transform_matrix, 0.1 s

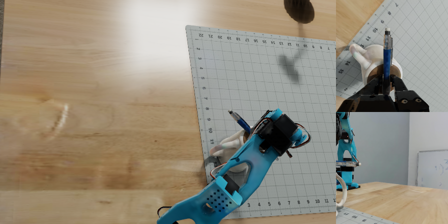R 189 -226 115, 20 -27 -94, 62 -71 34, 9. Camera -31 237 784, 34 -36 -87, -14 -93 34
matrix: 0.756 0.623 0.202 0.189 0.654 -0.705 -0.273 -0.226 -0.027 0.339 -0.940 0.115; gripper: 0.009

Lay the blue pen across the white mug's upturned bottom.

matrix: 0.756 0.624 0.199 0.187 0.654 -0.707 -0.270 -0.227 -0.027 0.334 -0.942 0.118; gripper: 0.000
